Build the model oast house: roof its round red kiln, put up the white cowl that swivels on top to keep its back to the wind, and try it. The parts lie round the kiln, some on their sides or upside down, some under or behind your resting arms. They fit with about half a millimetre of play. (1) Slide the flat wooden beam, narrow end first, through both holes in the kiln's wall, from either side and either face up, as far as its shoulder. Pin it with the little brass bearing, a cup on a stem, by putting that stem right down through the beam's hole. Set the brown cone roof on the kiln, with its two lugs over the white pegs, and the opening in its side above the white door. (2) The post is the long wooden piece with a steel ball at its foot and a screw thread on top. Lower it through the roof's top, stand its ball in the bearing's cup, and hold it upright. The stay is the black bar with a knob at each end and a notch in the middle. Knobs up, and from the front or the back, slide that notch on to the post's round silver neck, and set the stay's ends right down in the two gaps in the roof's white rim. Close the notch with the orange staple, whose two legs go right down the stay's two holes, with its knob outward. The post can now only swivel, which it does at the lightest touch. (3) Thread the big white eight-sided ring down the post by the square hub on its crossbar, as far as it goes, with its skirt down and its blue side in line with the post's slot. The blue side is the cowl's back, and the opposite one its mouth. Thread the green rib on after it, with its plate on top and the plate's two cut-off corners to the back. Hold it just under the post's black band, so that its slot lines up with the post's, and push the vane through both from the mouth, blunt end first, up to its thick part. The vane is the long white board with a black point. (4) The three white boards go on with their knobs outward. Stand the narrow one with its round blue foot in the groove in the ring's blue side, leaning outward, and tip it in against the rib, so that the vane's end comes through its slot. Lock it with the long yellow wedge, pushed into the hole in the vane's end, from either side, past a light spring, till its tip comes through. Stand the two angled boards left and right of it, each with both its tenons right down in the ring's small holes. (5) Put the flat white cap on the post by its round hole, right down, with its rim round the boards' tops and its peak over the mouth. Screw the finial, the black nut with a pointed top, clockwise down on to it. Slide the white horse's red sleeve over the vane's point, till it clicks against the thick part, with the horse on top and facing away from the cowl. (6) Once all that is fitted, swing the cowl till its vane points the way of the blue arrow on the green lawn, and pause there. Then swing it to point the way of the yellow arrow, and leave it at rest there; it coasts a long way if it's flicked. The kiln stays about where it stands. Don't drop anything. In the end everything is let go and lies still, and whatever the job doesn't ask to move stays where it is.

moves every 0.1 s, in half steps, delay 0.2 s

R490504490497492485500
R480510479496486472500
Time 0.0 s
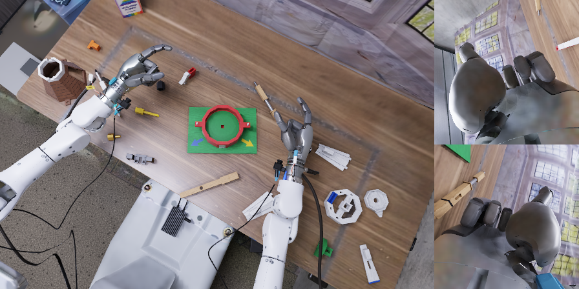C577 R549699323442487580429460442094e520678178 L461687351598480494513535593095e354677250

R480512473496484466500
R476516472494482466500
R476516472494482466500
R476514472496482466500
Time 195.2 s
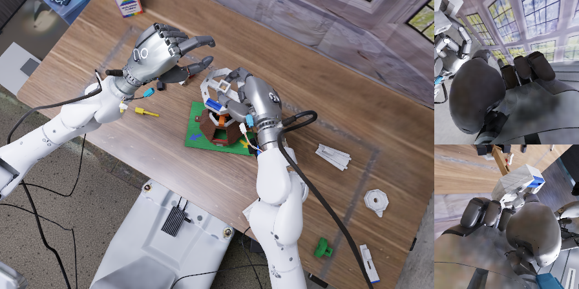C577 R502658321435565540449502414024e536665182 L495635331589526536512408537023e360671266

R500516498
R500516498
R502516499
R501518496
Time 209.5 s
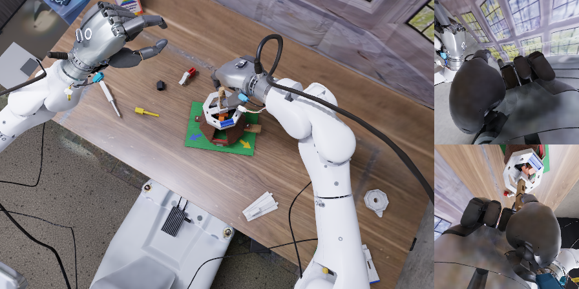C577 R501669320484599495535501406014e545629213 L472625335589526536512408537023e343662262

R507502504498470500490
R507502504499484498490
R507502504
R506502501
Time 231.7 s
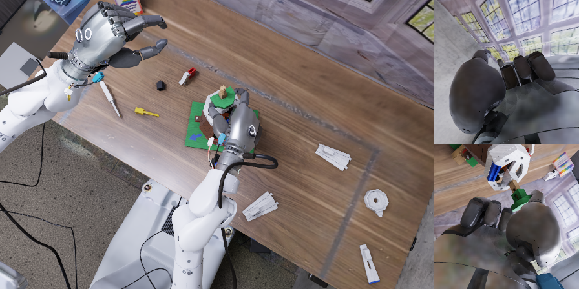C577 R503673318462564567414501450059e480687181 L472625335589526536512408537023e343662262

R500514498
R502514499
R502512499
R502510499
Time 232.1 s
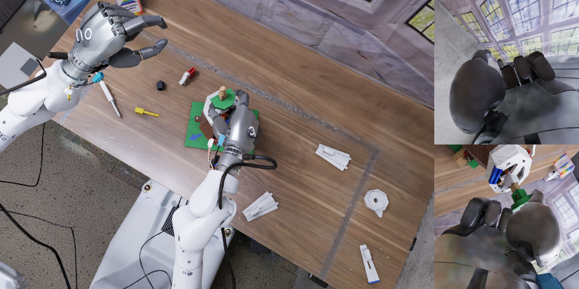C577 R503675317462564567414501450059e479688180 L472625335589526536512408537023e343662262

R502506499
R502506499
R502506499
R500504500
hold
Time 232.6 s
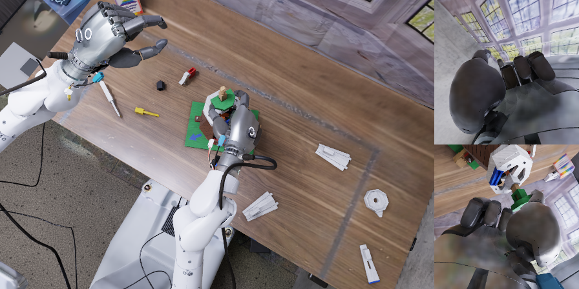C577 R503675317462565566414501450059e479688180 L472625335589526536512408537023e342661262

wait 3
L483524502498500510500
L464548506495500519500
L455558510497500524500
L454560512497500524500
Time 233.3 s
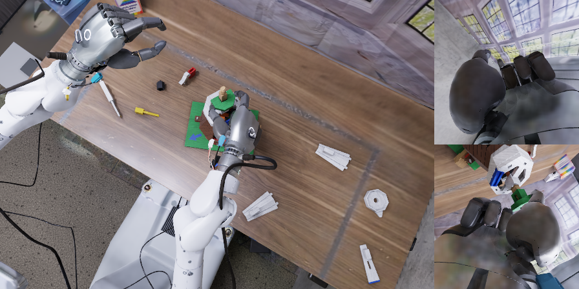C577 R503676317462565566414501450059e479688180 L467631335587534535519410539023e338658261

L452560513497498524500
L452560512495498523500
L452560512495500523500
L452560512494500525500
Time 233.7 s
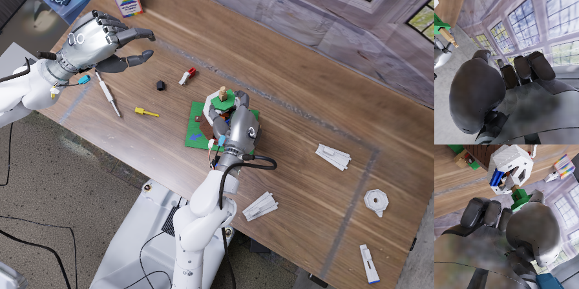C577 R503676317462565566414501450059e479688180 L460641337581547534532414541023e332652259

L454558514497498524500
L454558512497500524500
L453562510495500523500
L452558512495498523500
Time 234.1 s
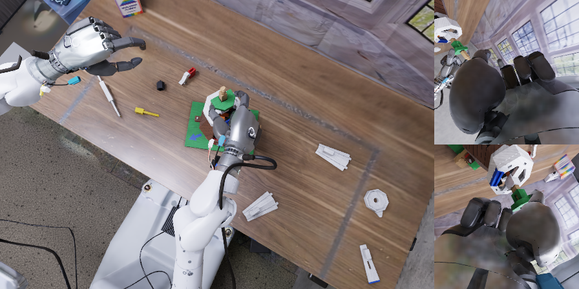C577 R503676317462565566414501450059e479688180 L451652339573561532546422543023e327645257

L452558512495498523500e492496490
L455558510495500523500e497502493
L454554512495500521500
L454552514497500522500
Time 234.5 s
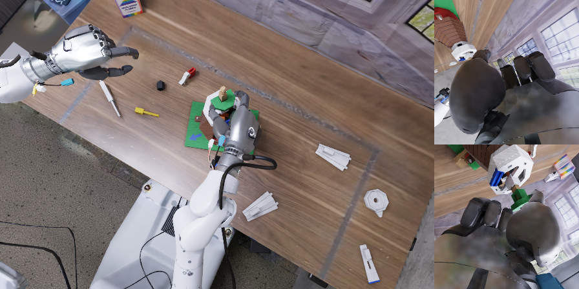C577 R503676317462565566414501450059e479688180 L442665340561573530558433546023e324641256

L452556513497500524500
L454558512495498523500e502506499
L455558510495498523506e504514499
L457552510495500519506
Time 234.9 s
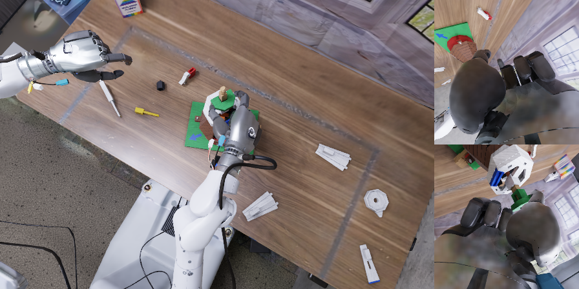C577 R503676317462565566414501450059e479688180 L433676342548583527568445548023e324639256

L458548515497500520500
L456554514497500524500
L455558510495500523500e508510508
L455556510495500523500e511520507
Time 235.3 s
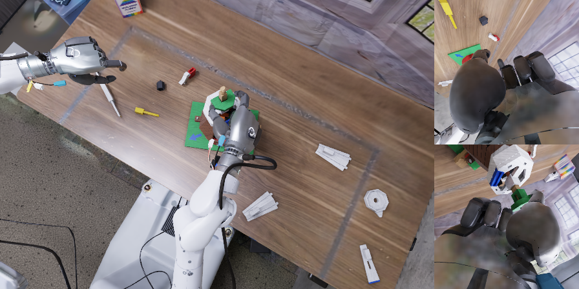C577 R503676317462565566414501450059e479688180 L424687344535590525576457550026e324640257

L460552511495500519500
L460550513495500519500
L457556510495500521500
L457558510495500523500e513514513
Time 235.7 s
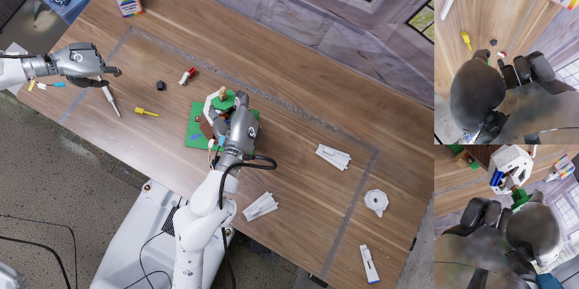C577 R503676317462565566414501450059e479688180 L414700346519596521582473551026e326641260

L457558509495500523500e518522512
L467548511496500518500
L480528508497500512500
L482524506498500510500
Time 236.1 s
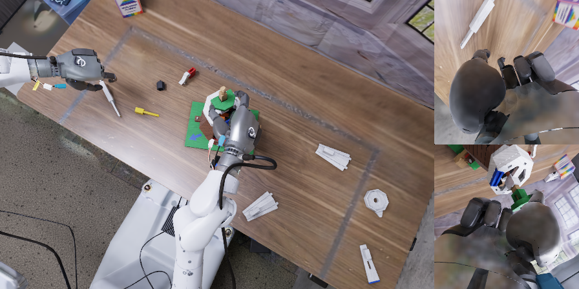C577 R503676317462565566414501450059e479688180 L406710348505598518585486551026e328642262

L480524506499500512500e511516507
L478526505497500512500e511518505
L491518504499500506500
L490512508499500504500
